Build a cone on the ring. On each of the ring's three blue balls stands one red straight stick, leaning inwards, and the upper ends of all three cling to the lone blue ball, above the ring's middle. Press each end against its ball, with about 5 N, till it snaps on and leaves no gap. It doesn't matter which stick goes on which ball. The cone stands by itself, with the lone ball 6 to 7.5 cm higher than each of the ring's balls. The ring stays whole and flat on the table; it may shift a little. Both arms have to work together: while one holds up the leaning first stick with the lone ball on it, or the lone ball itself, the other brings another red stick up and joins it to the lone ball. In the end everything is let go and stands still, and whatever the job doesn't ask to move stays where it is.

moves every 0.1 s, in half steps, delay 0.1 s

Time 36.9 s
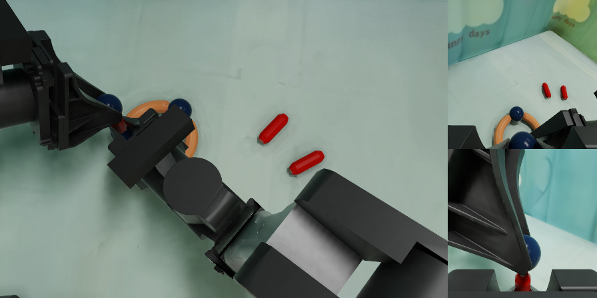C574 R463650303431512571572499569014 L466635304580546540556469424031

L497502503
L497504503
L497506503
L497506503
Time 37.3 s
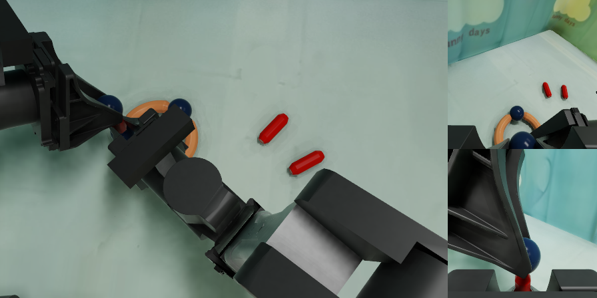C574 R463650303431512571572499569014 L466636304580546540556469424031

L496506501
L494506502506500500490
L494510500504500501490
L493514496500500500490
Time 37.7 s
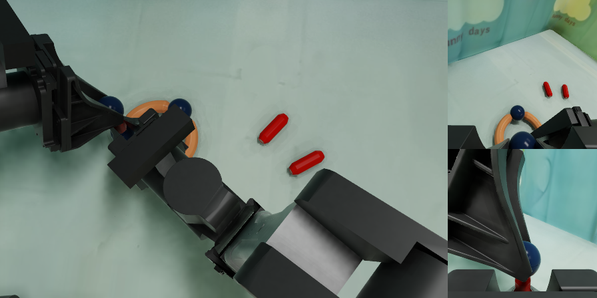C574 R463650303431512571572499569014 L466637304580545540556469423031

L491514496
L491516496
L493516496
L493514496
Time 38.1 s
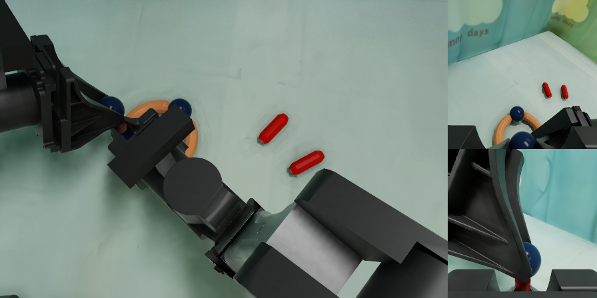C574 R463650303431512571572499569014 L467637304581544540555469422031

L495512495
L497510497
L495510497
L493510498
L493510498
L493510498
L493510498
L493510498
L495510497
L495508497
L497508497
L497508497
L497506497
L497506497
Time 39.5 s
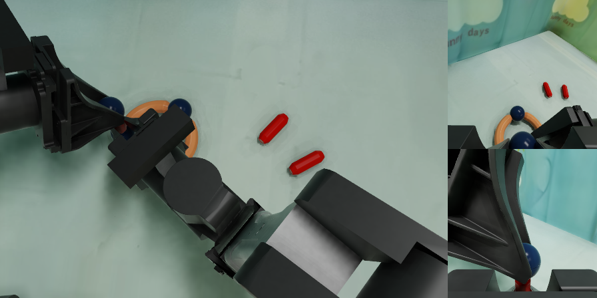C574 R463650303431512571572499569014 L466638304580544540555469423031

L498504499
L499504498
hold
L502496499
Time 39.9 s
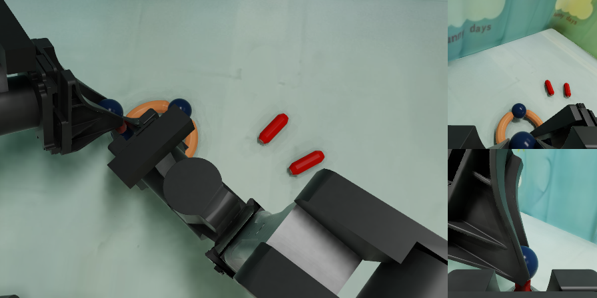C574 R463650303431512571572499570014 L466639303579546540557469424031

L502496499
L502496499
L502496499
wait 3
L505490503
L509482508498498501490
L507482509
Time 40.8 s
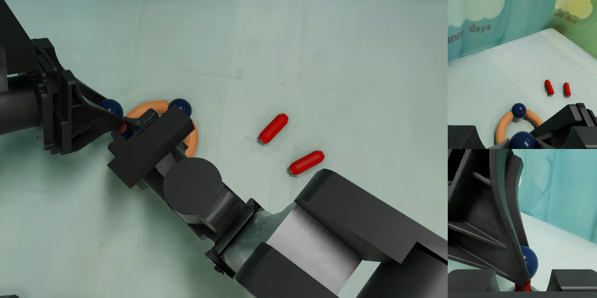C574 R463650303431512571572499570014 L466639303579546540557469424031

L507480509502500499490
R500500500500500500516 L507480509
R500500500500500500516 L507480509505500496490
R500500500500500500515 L503484510507500496490
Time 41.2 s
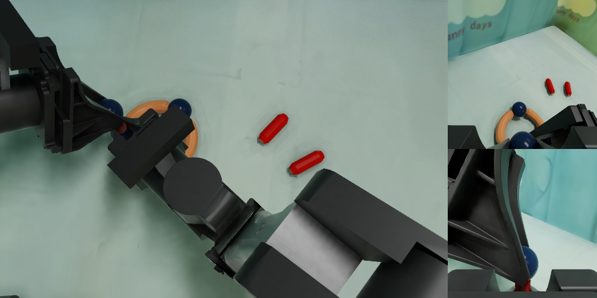C574 R463651302431513571572499570023 L466639303578548540558469425031

R497486503 L501490510509500495490
R493470506509500508500 L500490508507500496490
R492468509509500510500 L502492508507500496490
R492468509509500510500 L502494506507502496490
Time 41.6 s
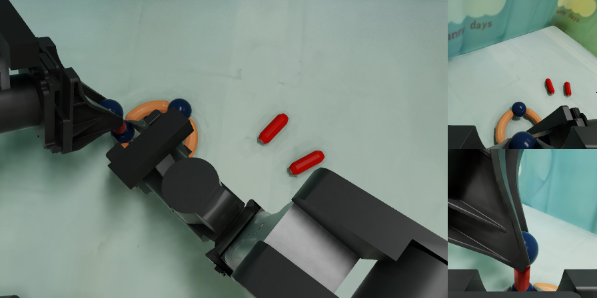C574 R464654302432518571572499570029 L466639303578548540558468425031

R491470507509500510500 L501494504507500496490
R493474506506500507500 L501494504507500496490
R495482504505500505500 L501494504507500496490
R497488503 L501494504507502496490
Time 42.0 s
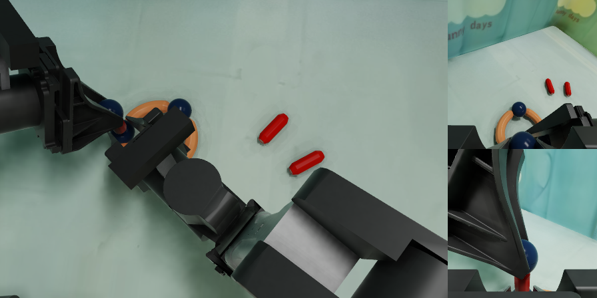C574 R464652302431514571572499569029 L466639303578548540558468425031

R497490503 L501494504507500496490
R499494502 L501494504506500498490
R499496502 L501496504
R498496501 L499496502
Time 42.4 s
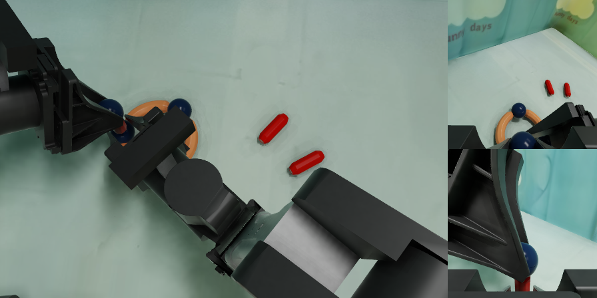C574 R463651302431512571572499569029 L466639303579546540557469424031

R498496501 L499496502
L499496502
L499496502
L501496502
L501496502
L501496502
R507494494 L499496502
R513490488501500502500 L501496502
R527492471 L501498502
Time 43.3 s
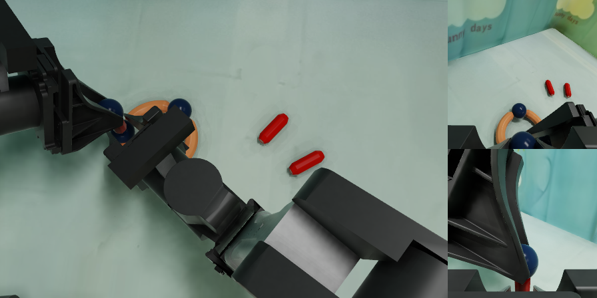C574 R463650303431511572572499569029 L466639303579546541557469424031

R544504456
R544516452495496491500 L501502504500498506490
R535520457496490485500 L501504504498498513490
R532512466495480474500 L504506505496496522490
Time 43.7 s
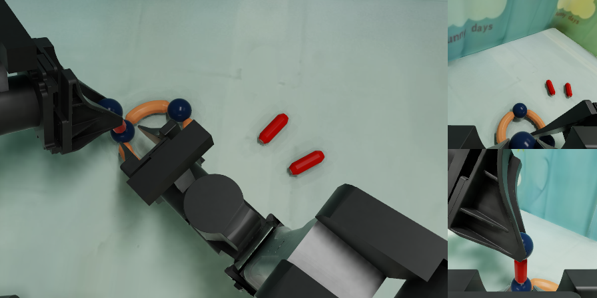C574 R469649298431513571572498570029 L466639304578547541558470424031

R539518468490472463500 L508508506494496531490
R556522471486468452500 L510508505491494534490
R569530472484466444500 L510510505492494536490
R572540467480464439500 L509512504489494534490
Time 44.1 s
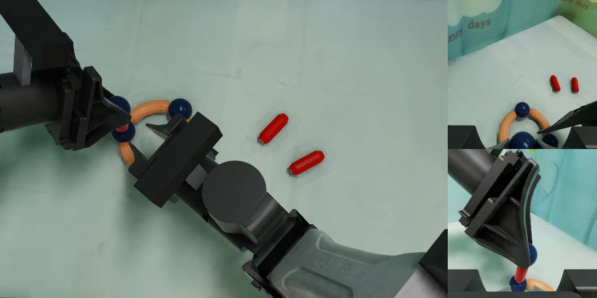C574 R474643297426519564564489576029 L468639305572557541561478423031

R569542466478462438500 L511512503491494534490
R567540466479462440500 L511512503489494528490
R571538465479462440500 L511514501490496524490
R572538463479462440500 L508514498490498515490
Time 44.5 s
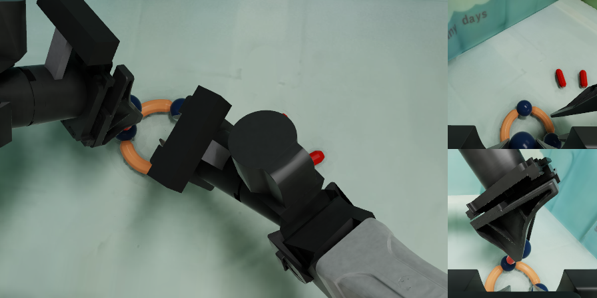C574 R485640297425540552547476585029 L471639305561568540563488423031

R574538462477462440500 L508510498491498511490
R576534461479464442500 L505508496491498507490
R578530461480464443500 L503506497491500505490
R580528460480464443500 L503506497492500502490
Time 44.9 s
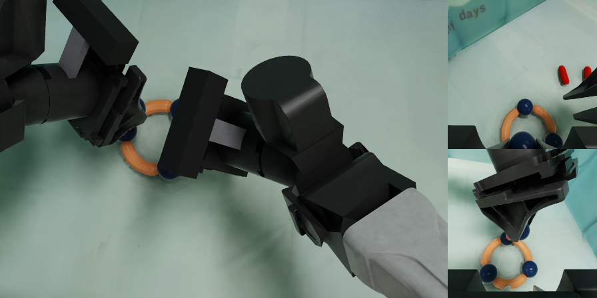C574 R493639297430558541529470591029 L472640305558571540564490424031

R579526463480464445500 L503504497492500500490
R578526467480466445500 L503506497492500500490
R578534467478466444500 L503504497494500500490
R582540468477468442500 L503504497
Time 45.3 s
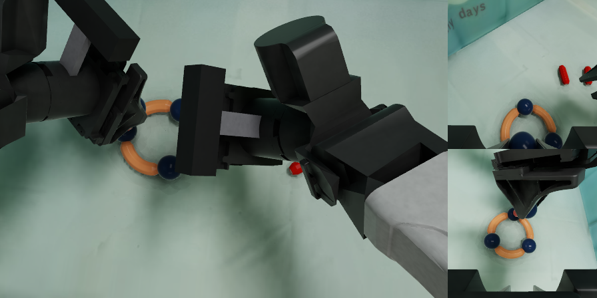C574 R503636297440574530507468594029 L472640305558572539564489424031

R585538469479468442500 L503504495
R588534473481468441500 L501504496
R587530477481470441500 L501504496
R586530482483470442500 L501504496
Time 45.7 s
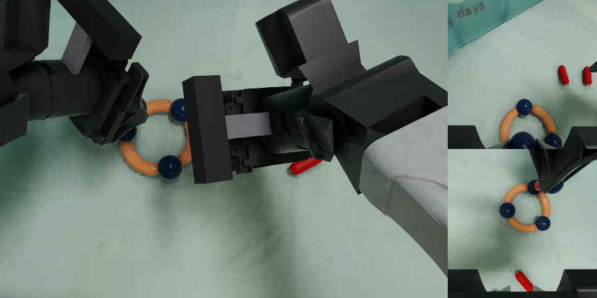C574 R512638295456588518486474595029 L472640305558572538564489424031

R587528483483470442500 L501504496
R585528484484470444500 L499504496
R584526486484470444500 L499502496
R574526489486474450500 L499504496
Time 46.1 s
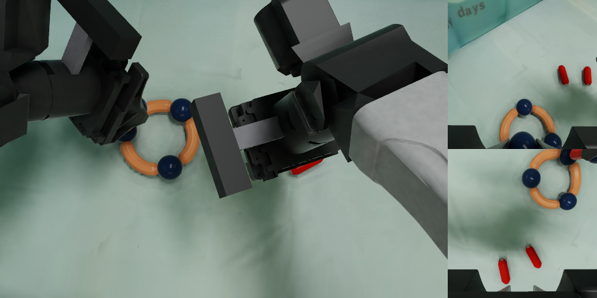C574 R523639294477597509466483593029 L472640305558572538564489424031

R566524490487478456500 L499502498
R549522490489484468500 L499502498
R535518492489490476500
R525518493489496484500
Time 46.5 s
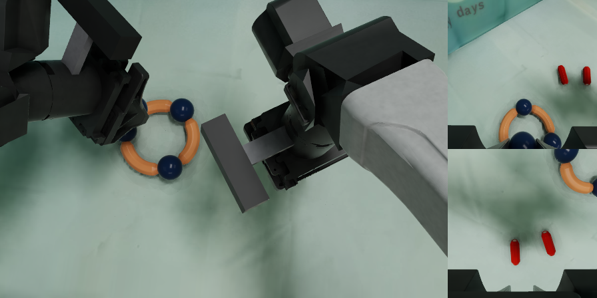C574 R530641294493600504454493589029 L472640305558572538564488424031

R517518493490498488500
R513514494493500491500
R512514497494500493500
R509514495494502493500
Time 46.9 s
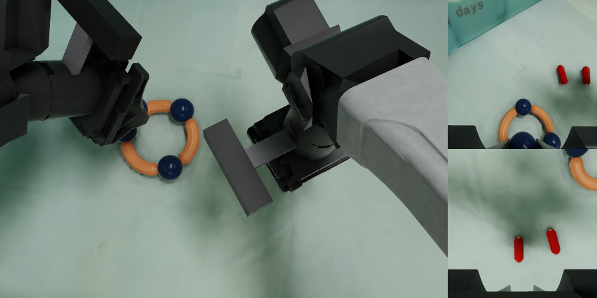C574 R531641293497600503453496588029 L472640305559572538564488424031

R509512495495502495500
R507510496495502497500
R505504496
hold
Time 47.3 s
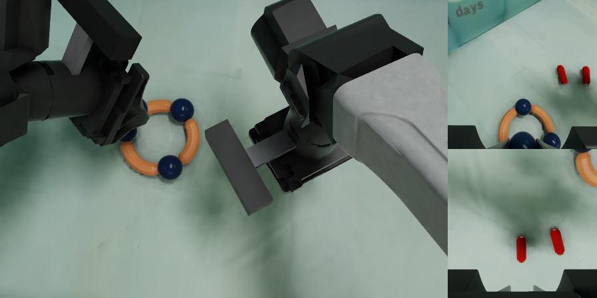C574 R532642293499600501453499588029 L472640305559572538564488424031

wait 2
R493512506502500501500
R487522514507500502500
R482546516507498504500
R479566512507498504500
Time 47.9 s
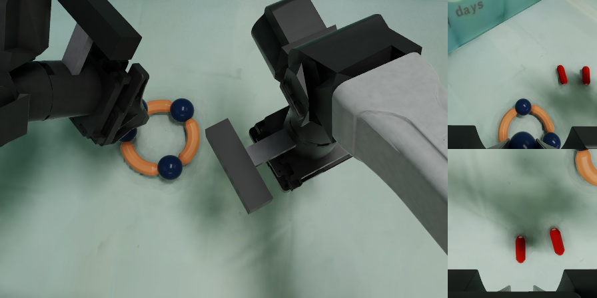C574 R532644294499600501453498588029 L472640305559572537564488424031

R483572505
R482566501502498501500
R483552505
R483544507505498503500
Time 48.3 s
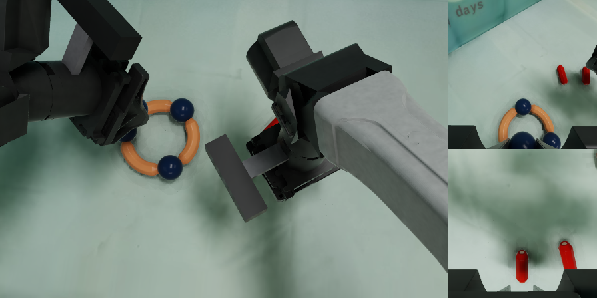C574 R532654293499600500452500588029 L472640305559572537564488424031

R488538503
R493534498502500501500
R493524496
R493514496500500500500
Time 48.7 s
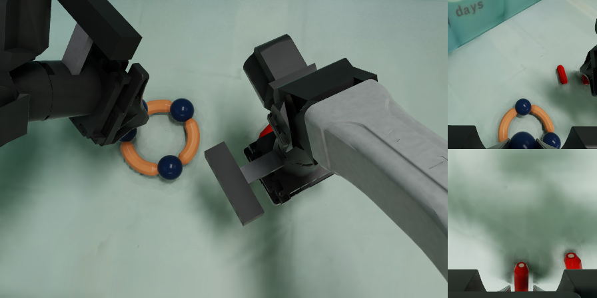C574 R532660293499600500452500588029 L472640305559572537564488424031

R493508498
R493506498
R493504498
R493504498
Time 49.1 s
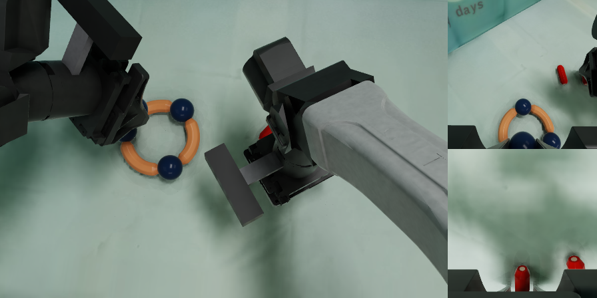C574 R532661292499600500452500588029 L472640305559572537564488424031

R493504498
R493504498
R497504497
hold
hold
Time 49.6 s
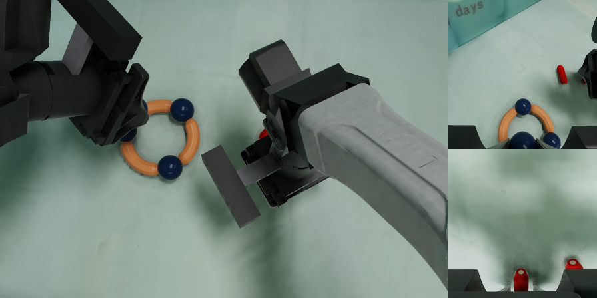C574 R531661292499600500452499588029 L472640305559572537564488424031

hold
hold
R500498500500500500471
R500498500500500500471
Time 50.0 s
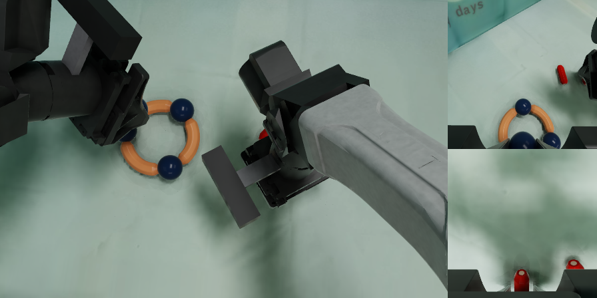C574 R531661292499600500452499588022 L472640305559572537564488424031

R500500500500500500485
R500500500500500500487
R500500500500500500487
R500498500500500500487
R501490498
R504480493498500499490
R502456491
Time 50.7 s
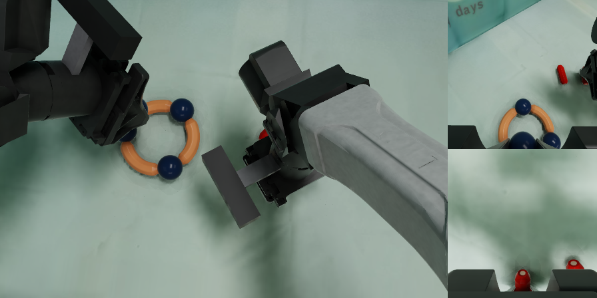C574 R531661292499600500452500588014 L472640305559572537564488424031

R498432494497500503490
R481422507500502515490
R465422516503504526490
R453442518502508537490
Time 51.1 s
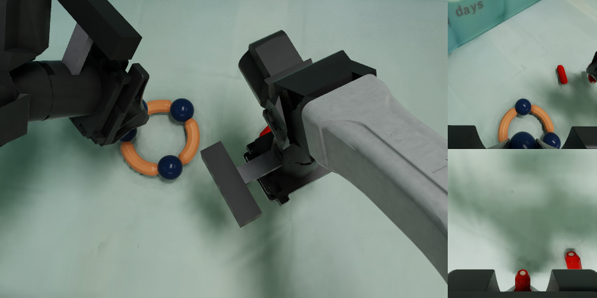C574 R529654292497600499452500588014 L472640305559572537564488424031

R444460514499510546490
R442466517496512551490
R436464524499514554490
R430460532502514558490
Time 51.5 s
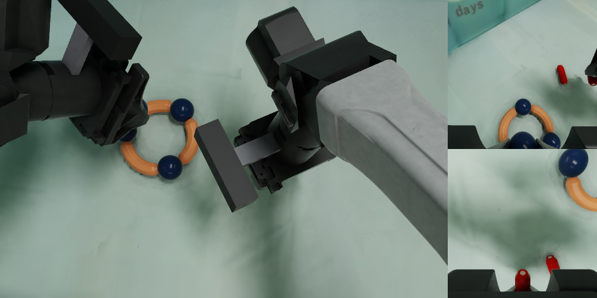C574 R524652293481598496457496590014 L472640305559572537564488424031

R428458537504514559490
R428458537503514560490
R428454539504514559490
R429454541505514561490
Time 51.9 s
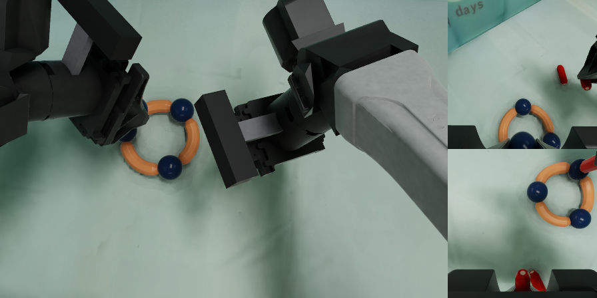C574 R516650295458591496466488593014 L472640305559572537564488424031

R429454543505514561490
R431454543505512561490
R432458538503512560490
R435462533500512558490
